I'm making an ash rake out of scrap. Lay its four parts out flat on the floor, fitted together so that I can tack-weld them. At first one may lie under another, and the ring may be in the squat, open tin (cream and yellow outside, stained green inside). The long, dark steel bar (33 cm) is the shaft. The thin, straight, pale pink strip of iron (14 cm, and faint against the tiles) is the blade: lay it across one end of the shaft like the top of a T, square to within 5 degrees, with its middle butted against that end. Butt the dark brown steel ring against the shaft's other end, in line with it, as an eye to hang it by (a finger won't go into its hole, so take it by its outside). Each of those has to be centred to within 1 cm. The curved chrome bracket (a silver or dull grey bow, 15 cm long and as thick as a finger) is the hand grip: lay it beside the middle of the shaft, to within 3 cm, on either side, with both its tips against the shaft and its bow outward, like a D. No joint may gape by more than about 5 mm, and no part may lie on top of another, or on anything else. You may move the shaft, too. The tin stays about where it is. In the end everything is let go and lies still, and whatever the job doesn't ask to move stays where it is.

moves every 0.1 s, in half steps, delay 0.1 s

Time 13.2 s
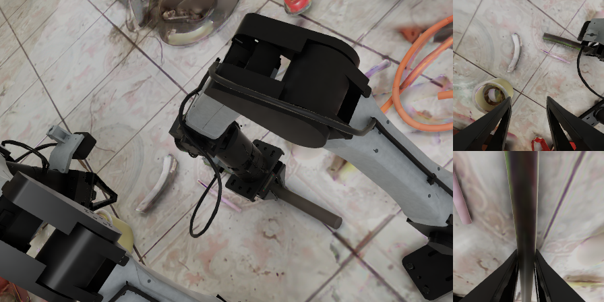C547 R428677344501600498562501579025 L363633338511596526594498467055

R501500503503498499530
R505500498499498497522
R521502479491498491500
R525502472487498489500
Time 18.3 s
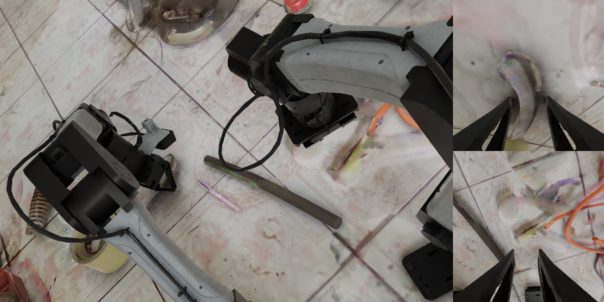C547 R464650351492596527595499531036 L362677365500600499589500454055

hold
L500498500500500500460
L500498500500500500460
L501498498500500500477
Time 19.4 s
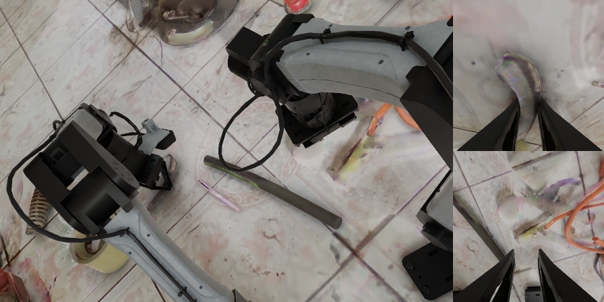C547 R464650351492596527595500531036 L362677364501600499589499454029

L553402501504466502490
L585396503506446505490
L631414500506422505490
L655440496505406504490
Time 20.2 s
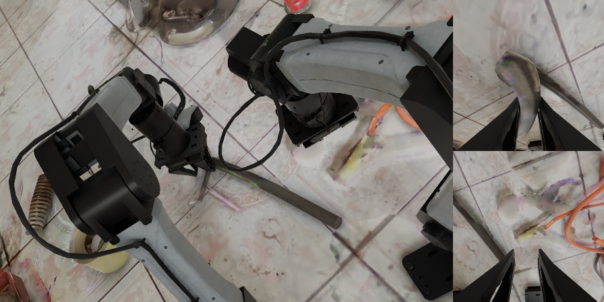C547 R464650351492596526595500531036 L399667359502600492599499513030

L642472508514378507490
L638474508513380504490
L604494510513400504490
L574512511513418502490
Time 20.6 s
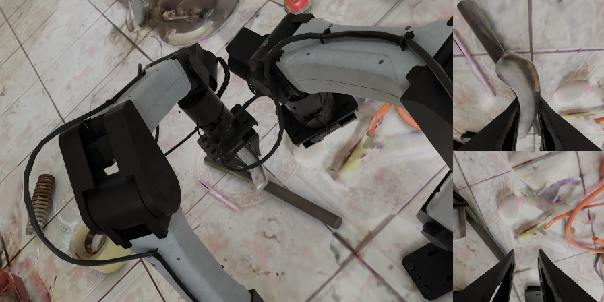C547 R464650351492596526595500531036 L424666358501600494580503560030

L534524512511444501490
L510524516511464501490
L501510521513480502490
L499502520510490503490
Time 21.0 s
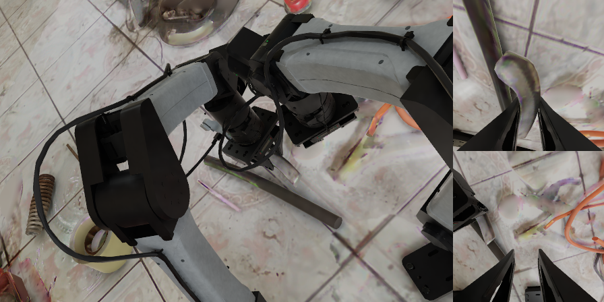C547 R464650351492596526595500531036 L431671357501600496561503579030

L499496517508494502490
L498492514506498501490
L497492512
L497492510
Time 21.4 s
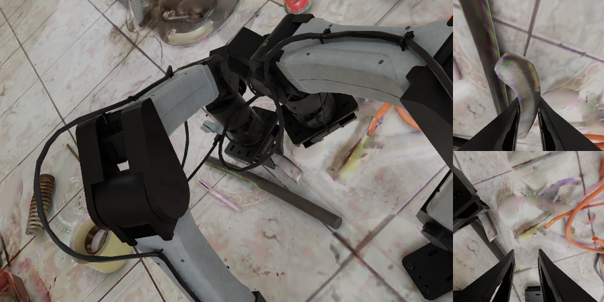C547 R464650351492596526595500531036 L431672358501600498559501581030

L498492508
L498494508
L498494508
L498494508
L499494506
L499494506
L497494505
L498496504
L499496502
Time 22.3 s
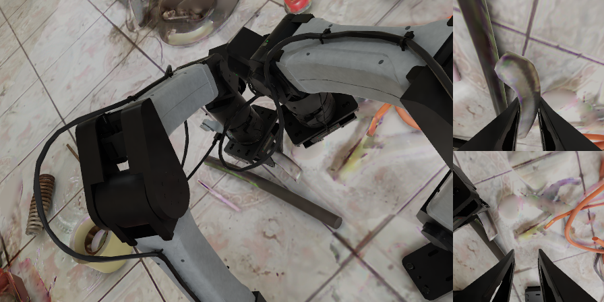C547 R464650351492596526595500531036 L431671359501600499559500581029

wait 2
L496508498
L495518496500504500490
L493530492500506500490
L490544484497508501490
L487540476496508500490
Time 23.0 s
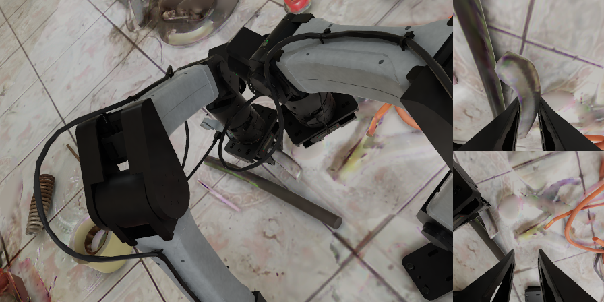C547 R464650351492596526595500531036 L430672360501600501559498580029

L486530478496506500490
L487522481
L489516481
L491514482
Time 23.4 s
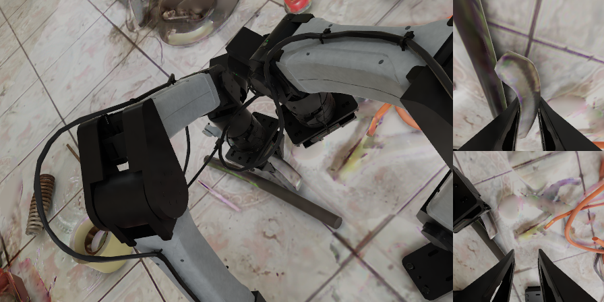C547 R464650351492596526595500531036 L429676358501600501561499579029

L494510484
L495506487
L497506488
L495506487
L495506487
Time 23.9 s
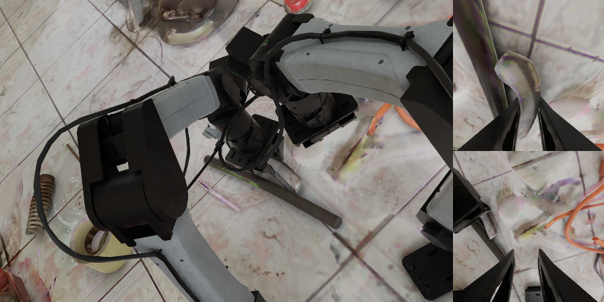C547 R464650351492596526595500531036 L429676357501600500561499579029

L496504489
L496502489
L498502490
L498502490
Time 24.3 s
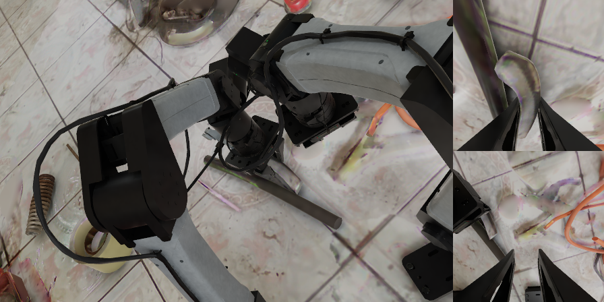C547 R464650351492596526595500531036 L428677357501600501561499579029

L498502490
L500502491
L500502491
L501500494
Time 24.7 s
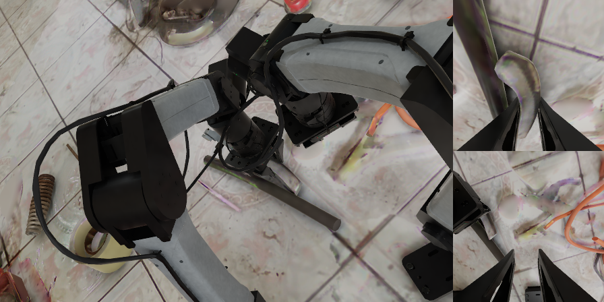C547 R464650351492596526595500531036 L428677357501600501562499579029

L501500494
L501500494
L500500496
hold
hold
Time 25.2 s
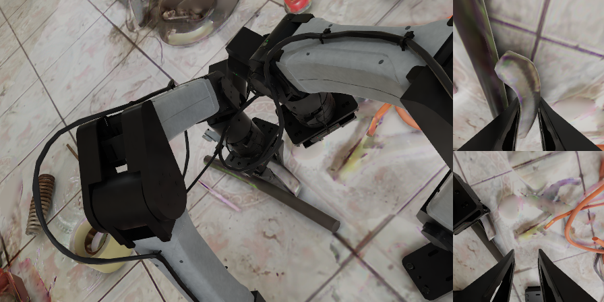C547 R464650351492596526595500531036 L428677356501600500562500578029

hold
hold
hold
L499500502502498501514
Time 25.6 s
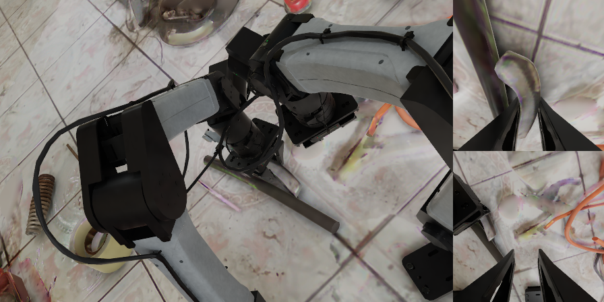C547 R464650351492596526595500531036 L428677356501600499562500578029

L499500502502498501510
L501500503502498501507
L501502507
L502504510
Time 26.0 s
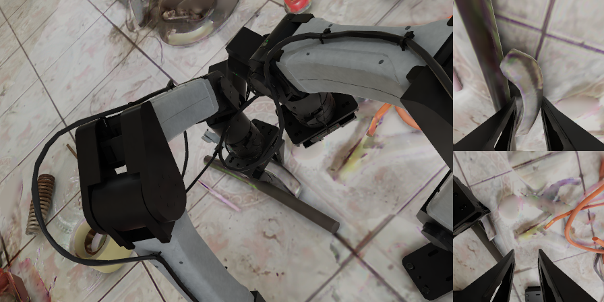C547 R464650351492596526595500531036 L428677355500600498562501578039

L502504510
L502502510
L503502508
L502488505
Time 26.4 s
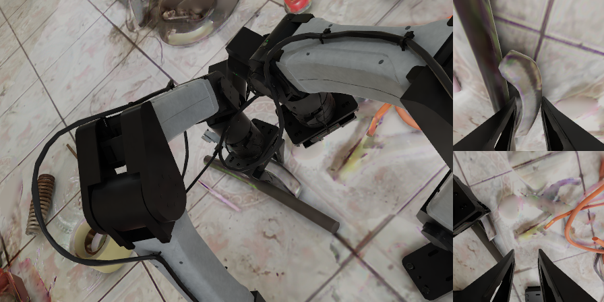C547 R464650351492596526595500531036 L428677355500600499562500578039

L503474504
L501444503
L499414502
L476408495504508502500
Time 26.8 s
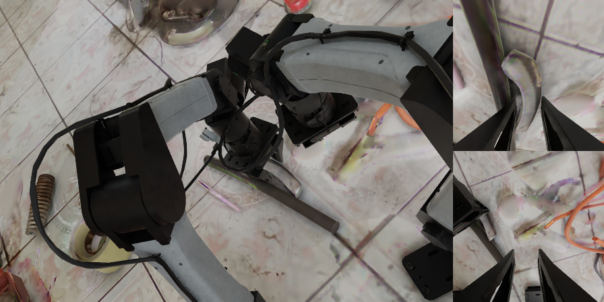C547 R464650351492596526595500531036 L428673356500600500562500579039

L451420481501514503500
R486504498498496499500 L405448457499528506500
R473508496496494498500 L375464447500540509500
R433516492491484496500 L358472441504550511500
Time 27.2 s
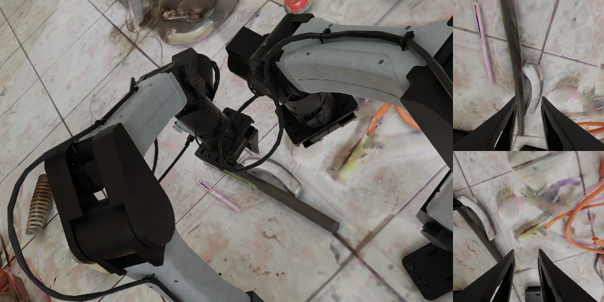C547 R463650351492596527595500531036 L418662354499600504564497577039

R399526489487476494500 L354476439503558512500
R366536484483470494500 L356478444506564512500
R349540483481470493500 L356480449508568511500
R338540482481468493500 L359480452511570510500
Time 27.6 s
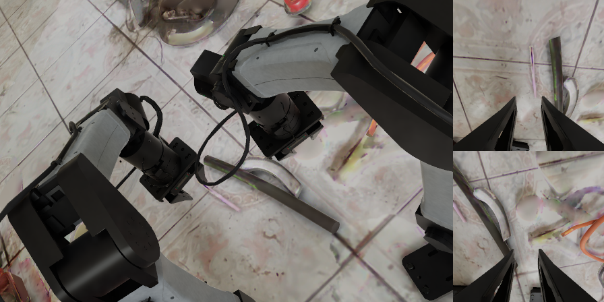C547 R448653350493598519589498545036 L393658344495600507577499564039

R337540480481468493500 L361478458514572509500
R344542474481466489500 L361472467516572508531
R352546471478464485500 L356468476521574508531
R378552468480466482500 L356476476520574505517
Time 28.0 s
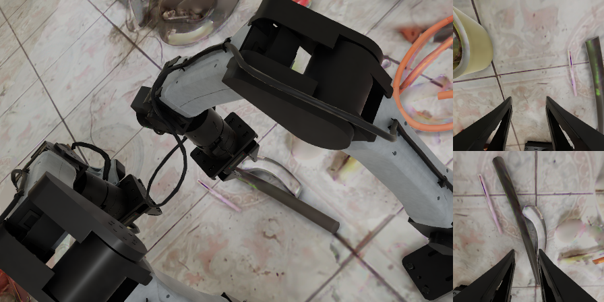C547 R419658349492599511580500560036 L368654333493599513589501545061

R405558466481470480500 L361482471517574501500
R458558467484478481500 L376484476518570500500
R491556473488486483500 L390484479517566497500
R513542477492492485500 L430490489516554494500
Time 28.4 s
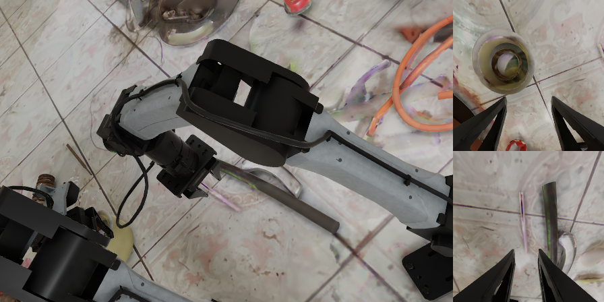C547 R401664348495600504571501570036 L342651325493598521598502521070

R513532482493494488500 L459494498514544493500
R510530483494496490500 L495500506511532492500
R510528483494496490500 L507500514509522491500
R510528485494496490500 L510502516508514493500
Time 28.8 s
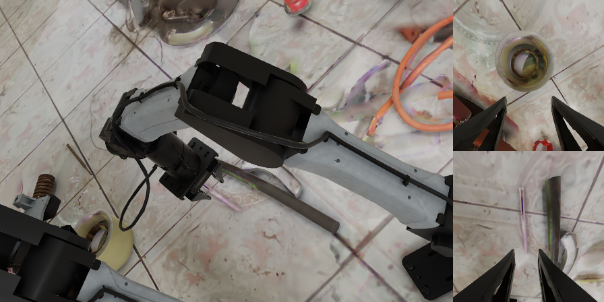C547 R401665347496600503571500571036 L333649322497597525600502504070

R510528485494496490500 L505504518508510493500
R510526485495496491500 L503506517507508495500
R506516487496498494500 L503506517507506495500
R504508491 L502504514507504495500
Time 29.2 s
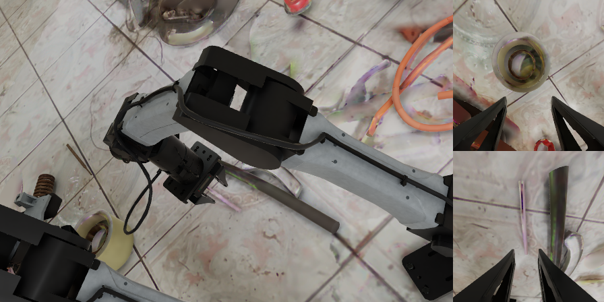C547 R402668346499600501570500572036 L333649323500597526600500501070

R506504496 L500500509506502496500
R504504500 L499498506
R504504500
R504504500
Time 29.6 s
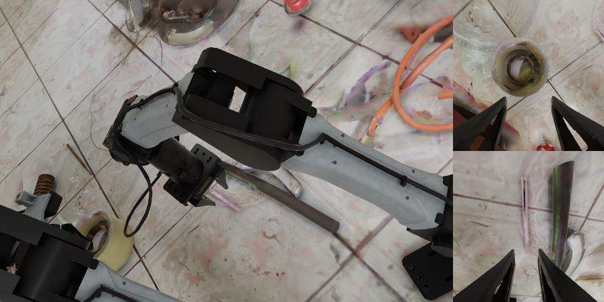C547 R402668345500600501569500572036 L334650324502596528600498499070

R504504502
hold
hold
hold
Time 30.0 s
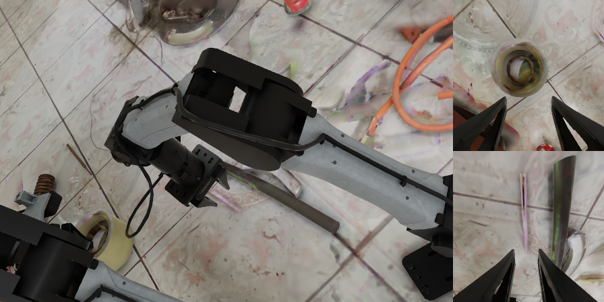C547 R402669345501600500569499572036 L334650324502596529600498499070

R499512502
R498524499
R497538501
R492548503
R488538503
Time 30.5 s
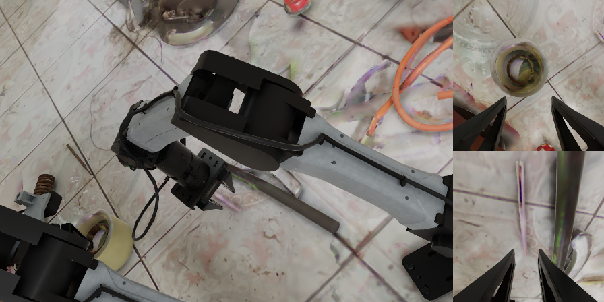C547 R404673344503600499569498572036 L334650325502596529600498499070

R484528506501500507500
R484510506503500508500
R484502506503500508500
R487500505502500505500
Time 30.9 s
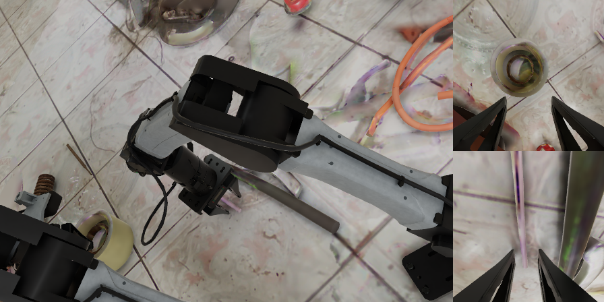C547 R404677344503600499569499572036 L334650325502596529600498499070

R488500506
R488500506
R487500505502500505500
R489498504
R489500504
R489500504
R489500504
R491498505
R495498502
hold
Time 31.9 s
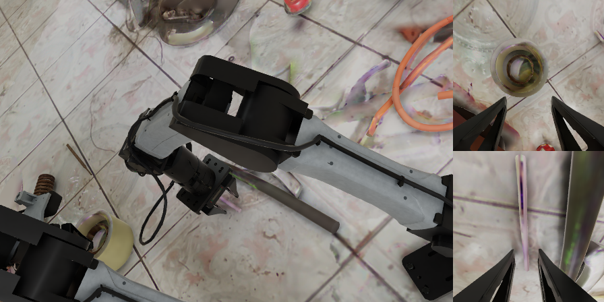C547 R402677345500600500569500572036 L334650324502596529600498499070

R505498498
R505498498
R504498500
R504498500
R504498500
R504498500
R505498498
R504498497
R504498497500500500463
R504500500500500500463
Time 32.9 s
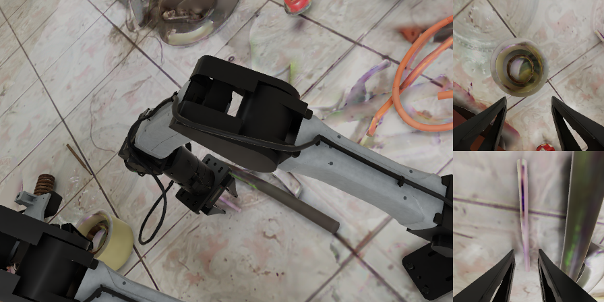C547 R402677345500600500569500572025 L334650324502596529600498499070

R503498499500500500485
R503498499500500500493
R503500499500500500493
R502498501500500500493
R503500499
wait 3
R503484499 L497498510493502501500
R503468499 L495498520486504502500
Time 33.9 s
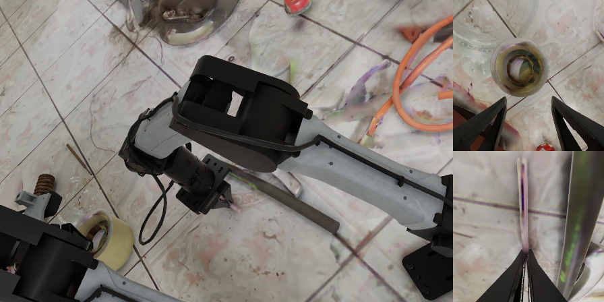C547 R402677345500600500569500572008 L333650324502596528600498499070

R513436495500490500493 L487496540470508503500
R527406491500480500493 L489494561455512501500
R559402479501452503493 L495512557453510500500
R580406472503428508493 L507534532455506496500
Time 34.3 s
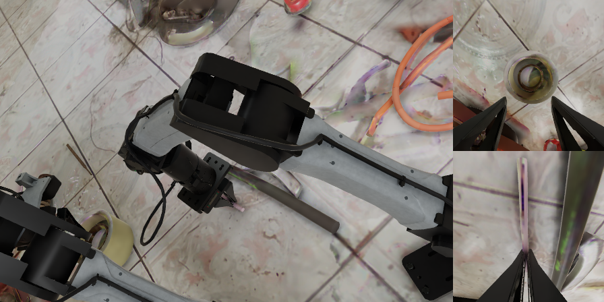C547 R406674343504600498565499576008 L328648334497598517600504493070

R612436460502406505493 L521546492464498492500
R617462459502392505493 L513542477477494493500
R615480464503382508493 L508524475487494496500
R609484468503378512493 L506514483492496498500
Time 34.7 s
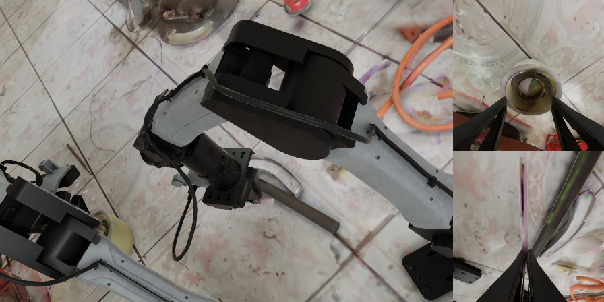C547 R427665335506600497527501596008 L329654338500600502599500489070

R605482470504376515493 L503504490496496500500
R602482471504376515493 L504502491
R598484471505380513493 L503500493
R598488471504384511493 L503500493
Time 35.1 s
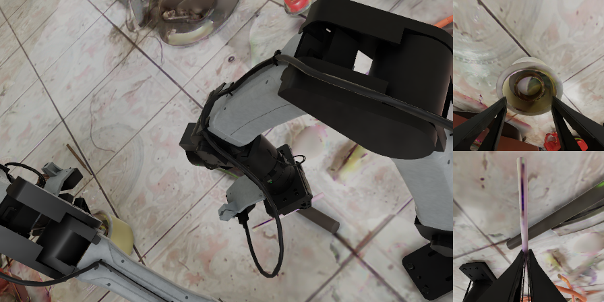C547 R448664328504600498470503595008 L329655337500600500599500489070

R577506479505402509493 L503498495
R561526483504420506493 L503498495
R532538493503446504493 L502496496
R507542503503468504493 L501494498
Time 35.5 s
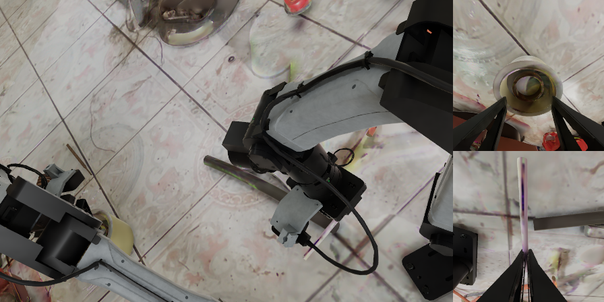C547 R463667323502600499431503572008 L330656336501600499600499491070

R486524511504484506493 L498490499
R481510513505492509493 L497490501
R484500510504496506493 L498490499
R489498508 L498490499
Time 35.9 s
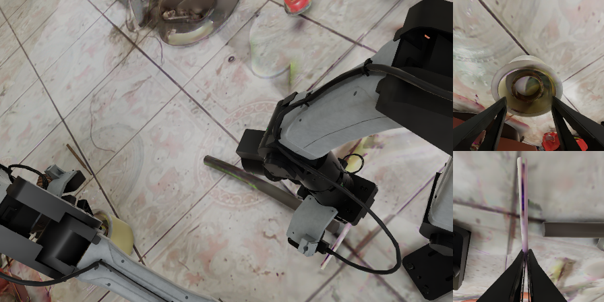C547 R464671323502600499424502565008 L330657336501600499600499491070

R492496507 L498490499
R493496505 L500494500
R495496506
R496496505
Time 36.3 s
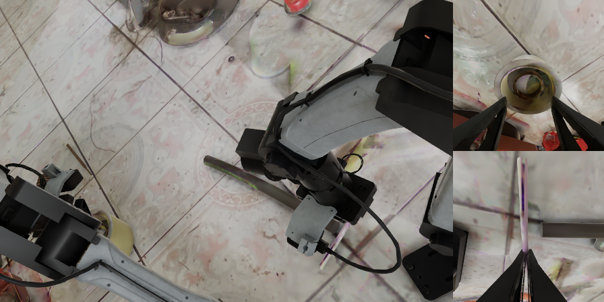C547 R463671323501600499423501564008 L330655336500600500600500491070

R496496505
R495498502
R495498502
R495498502
R496498503
R497498501
R497498501
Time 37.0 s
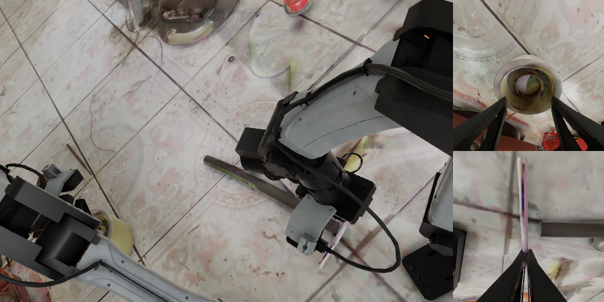C547 R463671323500600500423500564008 L330655336500600499600500491070

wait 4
R499510502 L499506497
R497518505 L498512495
R496530509 L497518492
R496538509500502500493 L494518495
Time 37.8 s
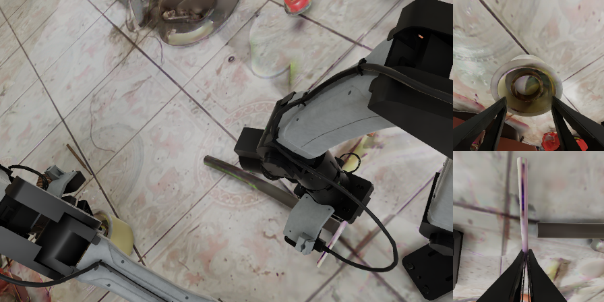C547 R462672324500600500424500565008 L330657336501600499600498491070

R496534509 L492516498
R497526507 L493516501
R497516507 L492516503
R497512505 L492518503
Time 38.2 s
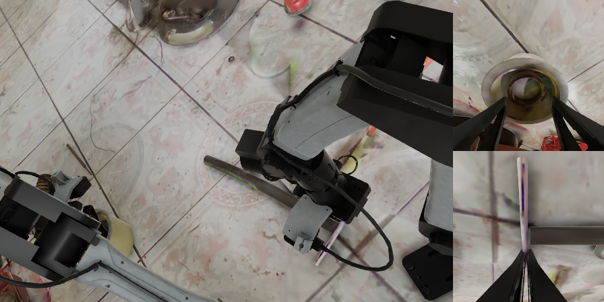C547 R460676326501600500424500565008 L330661335502600498600498492070

R497508505 L492514503
R496506505 L495514502
R496504503 L494506504
R496504503 L495498502
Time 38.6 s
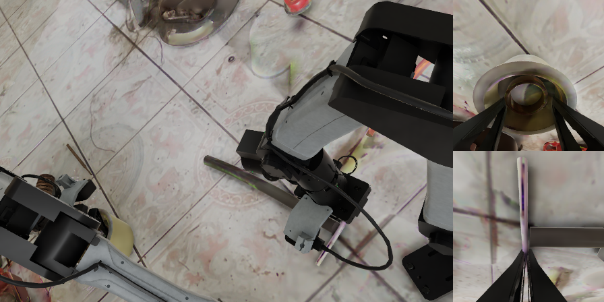C547 R460677326501600499424502565008 L330665335501600499600498492070

R496502503 L496496500
R496502503 L497496501
R496502503 L497496501
L498496499
L498496499
L498496499
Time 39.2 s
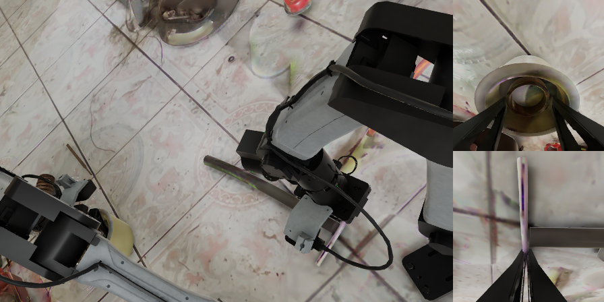C547 R460677326501600499424501565008 L330665335501600499600499491070

hold
hold
hold
hold
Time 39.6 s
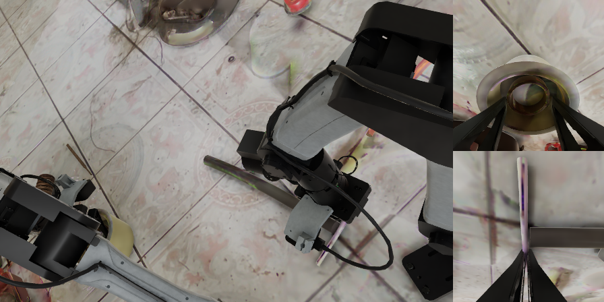C547 R460677326501600500424501565008 L329665335500600499600500491070

R499500502501500503531 L500504500500498500495
R499500502501500503531 L500510500500498500495
R501500498500500500522 L500510500
R513500491498500495500 L500506500
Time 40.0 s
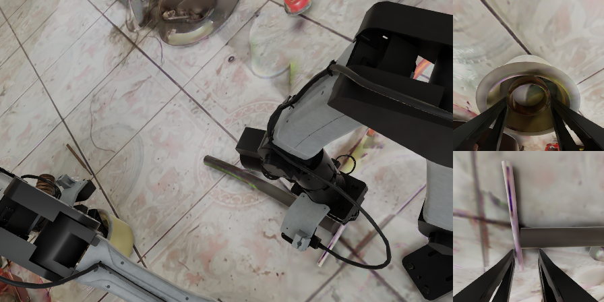C547 R458677328497600502424497565037 L330665335500600499600500491066

R514486489496500494500 L499502502500498500480
R516472490496500494500 L500502500500498500480
R512430493495500497500 L500502500500498500485
R504392497493500501500 L500502500500498500485
